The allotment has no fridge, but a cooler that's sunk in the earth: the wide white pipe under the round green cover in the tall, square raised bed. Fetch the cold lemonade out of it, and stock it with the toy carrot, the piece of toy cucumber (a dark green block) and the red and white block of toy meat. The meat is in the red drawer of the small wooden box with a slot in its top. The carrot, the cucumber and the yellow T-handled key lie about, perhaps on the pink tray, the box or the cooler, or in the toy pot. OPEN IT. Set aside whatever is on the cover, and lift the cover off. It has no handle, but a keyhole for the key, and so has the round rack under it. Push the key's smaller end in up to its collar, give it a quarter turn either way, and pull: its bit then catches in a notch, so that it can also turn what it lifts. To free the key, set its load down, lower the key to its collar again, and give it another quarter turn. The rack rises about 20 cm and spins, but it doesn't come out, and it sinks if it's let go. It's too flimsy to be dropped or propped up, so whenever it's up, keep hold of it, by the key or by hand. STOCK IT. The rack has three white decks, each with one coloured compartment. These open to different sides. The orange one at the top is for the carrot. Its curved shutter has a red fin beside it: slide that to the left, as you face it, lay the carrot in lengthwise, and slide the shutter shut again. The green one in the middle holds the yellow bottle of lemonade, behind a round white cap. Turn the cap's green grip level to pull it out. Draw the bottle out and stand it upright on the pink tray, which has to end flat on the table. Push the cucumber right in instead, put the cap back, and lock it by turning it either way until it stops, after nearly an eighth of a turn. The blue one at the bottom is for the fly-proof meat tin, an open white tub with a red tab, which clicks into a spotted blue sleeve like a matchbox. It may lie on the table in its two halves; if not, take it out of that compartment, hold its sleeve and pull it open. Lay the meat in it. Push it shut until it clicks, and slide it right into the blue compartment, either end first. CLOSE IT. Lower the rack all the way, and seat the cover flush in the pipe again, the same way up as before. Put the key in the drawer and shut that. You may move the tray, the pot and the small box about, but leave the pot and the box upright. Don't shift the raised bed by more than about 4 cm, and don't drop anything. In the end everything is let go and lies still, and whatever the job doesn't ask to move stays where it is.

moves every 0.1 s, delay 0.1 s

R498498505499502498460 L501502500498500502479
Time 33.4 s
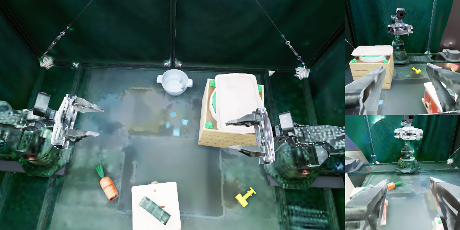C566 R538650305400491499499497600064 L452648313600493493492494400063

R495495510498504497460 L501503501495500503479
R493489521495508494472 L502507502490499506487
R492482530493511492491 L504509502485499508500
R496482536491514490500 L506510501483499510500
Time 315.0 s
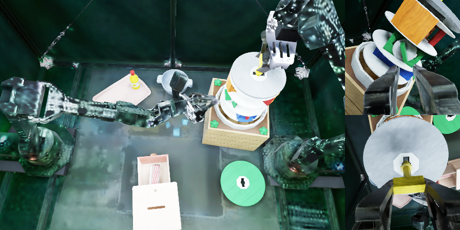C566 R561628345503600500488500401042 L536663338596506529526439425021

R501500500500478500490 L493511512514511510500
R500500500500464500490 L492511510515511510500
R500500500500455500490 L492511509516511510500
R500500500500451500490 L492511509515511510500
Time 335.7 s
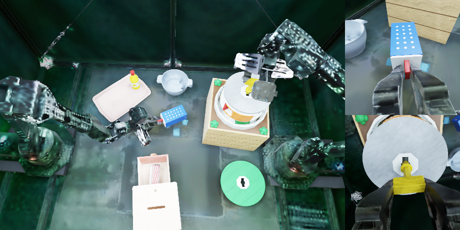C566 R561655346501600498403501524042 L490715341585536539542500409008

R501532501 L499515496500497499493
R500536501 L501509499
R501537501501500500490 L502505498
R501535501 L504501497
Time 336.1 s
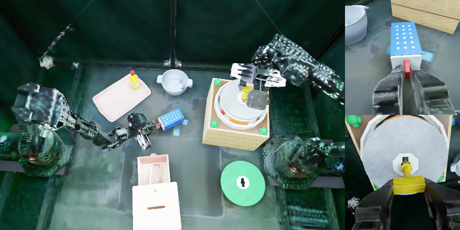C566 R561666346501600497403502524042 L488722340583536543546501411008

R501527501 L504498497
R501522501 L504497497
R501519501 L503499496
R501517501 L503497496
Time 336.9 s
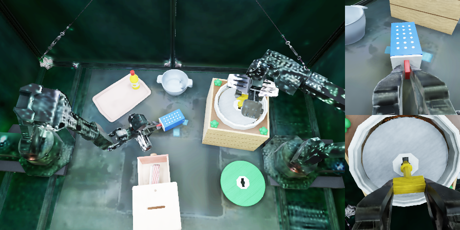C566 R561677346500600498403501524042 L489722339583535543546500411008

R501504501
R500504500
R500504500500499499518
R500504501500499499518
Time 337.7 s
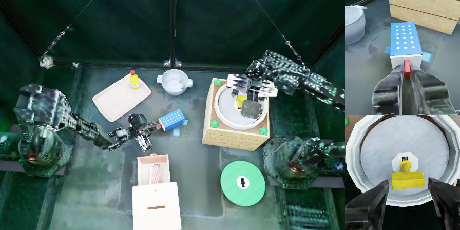C566 R561678347501600498403501524059 L489722339583535543545500411008

hold
hold
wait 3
R500495501
R501490501
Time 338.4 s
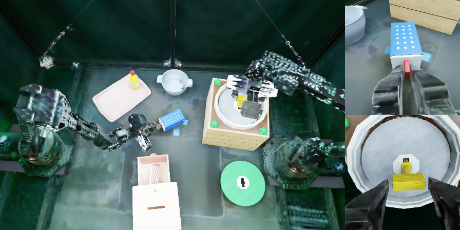C566 R561679346501600497403502524059 L489722339583535543545500411008

R499484501
R498481502
R497482501
R498483502
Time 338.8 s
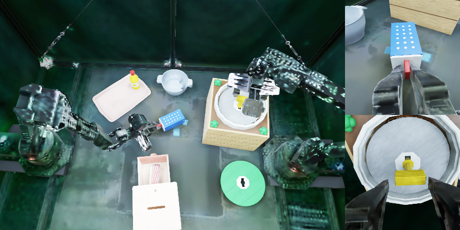C566 R562675346503600496403503524059 L489722339583535543546500411008

R497485502
R498485502
R498486501
R498486502
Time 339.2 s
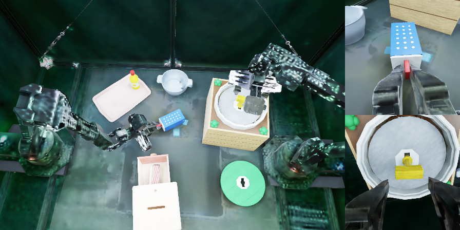C566 R562672346503600496403504524059 L489722339583535543546500411008

R497488502
R497491502
R498493502
R498495501
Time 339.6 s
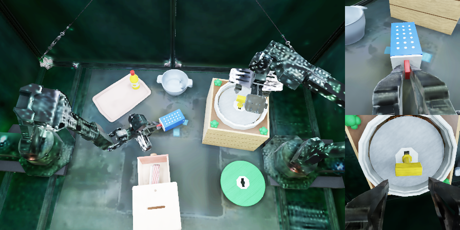C566 R562670346503600496403503524059 L489722339583535543546500411008

R497495502
R498495501
R499497501
hold
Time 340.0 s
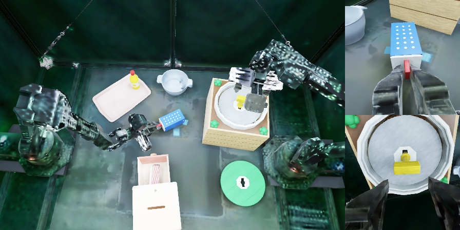C566 R561669346502600497403502524059 L489722339583535543546500411008

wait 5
R498498500500503500500 L500502500
R497497501501505500500 L500504501
R494494502500512500500 L500506500
R492493502500516500500 L500509501
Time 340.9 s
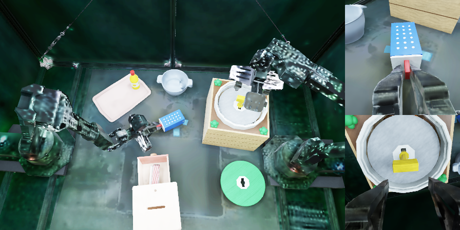C566 R561667347501600498404501529059 L489723339583535542545500411008

R489492502499519499500 L500508500
R487492502499520499500 L501507501
R487493502499521499500 L501505501
R487493501499521499500 L500504501
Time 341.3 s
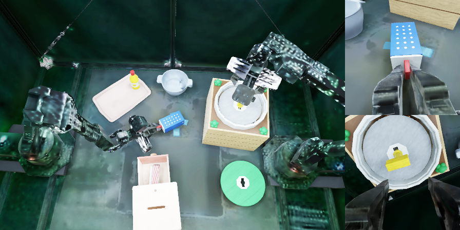C566 R558664348500600498414501552059 L489726339583535542545500411008

R487493501499521499500
R486494501500521499500
R486495501500521499500
R486496501499521500500
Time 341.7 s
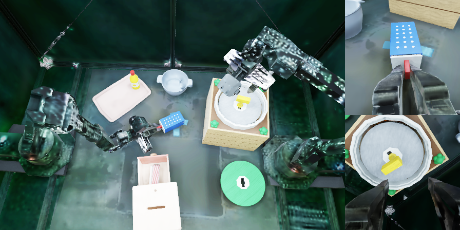C566 R554661349500600498432501574059 L489726339584535542545500411008

R486496500499521500500
R486497500499521500500
R486498500499521499500
R486498500500521499500
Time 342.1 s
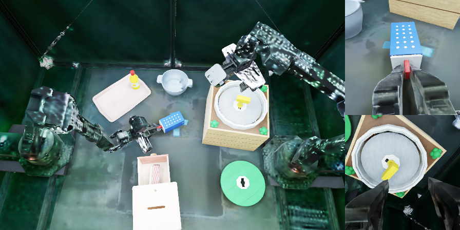C566 R550659350499600498456502590059 L489726339584535542545500411008

R485499500500521500500
R485499499500520500500
R486500500500520500500
R486501499500521500500
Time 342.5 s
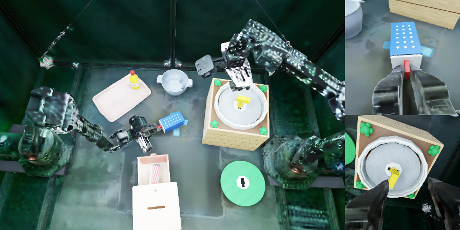C566 R546658351499600498482502598059 L489726339584535542545500411008

R486501499500521500500
R485503499500521500500
R485503499500521500500
R486504499500521500500
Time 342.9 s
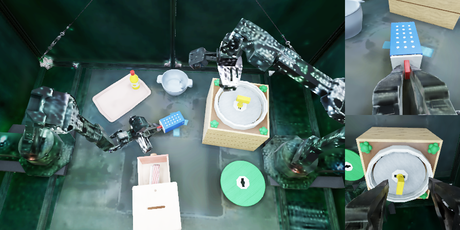C566 R542658351499600498510502599059 L489726339584535542545500411008

R486504499500521500500
R486505499500521500500
R485506499500521500500
R485507499500521500500
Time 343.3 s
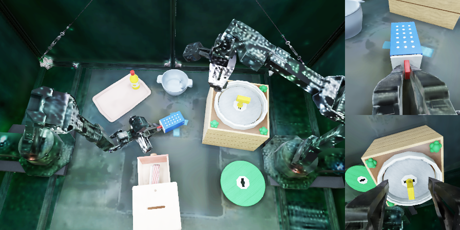C566 R538660351499600498537502593059 L489726339584535542545500411008

R485507498500521501500
R485507498501521501500
R485508498501521500500
R484509498500520500500
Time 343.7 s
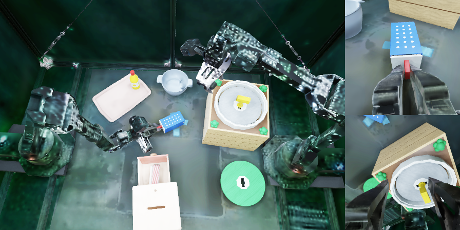C566 R534662351499600498562502579059 L489726339584535542545500411008

R485510498500521501500
R486510499501521501500
R486511498501521500500
R485512497501521500500
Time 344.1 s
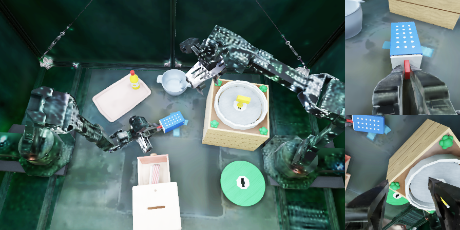C566 R529666351499600499581502559059 L489726339584535542545500411008

R486513498501521500500
R486513498501521501500
R486515498501521501500
R486515497501521500500
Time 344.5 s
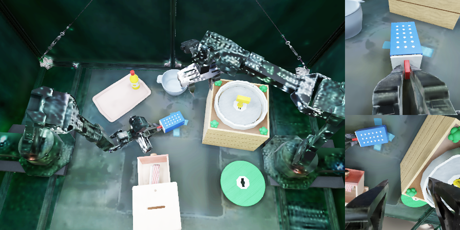C566 R525670351498600499594502534059 L489726339584535542545500411008

R487518496500521500500
R487519497500521499500
R489520497500521499500
R489522496500521499500
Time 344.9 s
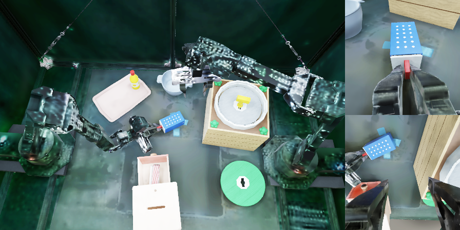C566 R520676351498600500600502506059 L489726339584535542545500411008

R489522496501521499500
R489523495501520499500
R489523495500520499500
R490524495500521499500
